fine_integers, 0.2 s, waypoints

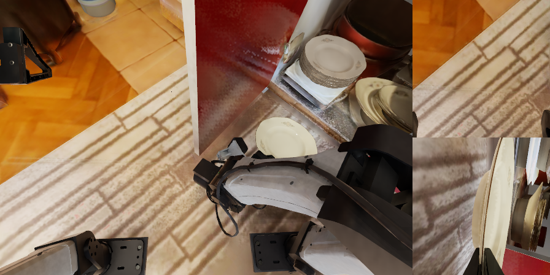R 216 -193 115, 59 -66 -46, 31 -34 89, 4. L 275 278 385, 48 0 -88, 2 -100 1, 98. Camera 50 -5 619, 42 -3 -91, -3 -100 2
21638,-19278,11452,19437,7500,4455,363,27526,27824,38475,30415,308,7709,9819

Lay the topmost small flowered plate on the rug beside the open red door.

20756,-19988,9387,18868,7393,4594,0,27531,27822,38490,30412,303,7721,9820
